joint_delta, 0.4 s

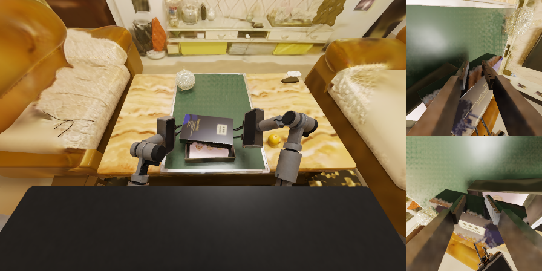R joints 121 -106 -77 -94 3 102 88, 538 -173 94, 38 34 -86, -93 13 -35, 32. L joints -75 -124 120 -113 29 61 -86, 571 117 93, 72 -30 -62, 63 -9 77, 23. Torso joints 321. Base. Camera 146 -1 696, 54 -1 -84, 0 -100 1

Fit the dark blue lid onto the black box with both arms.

R490524511481541535450499 L599504605482634471385498 B500500500
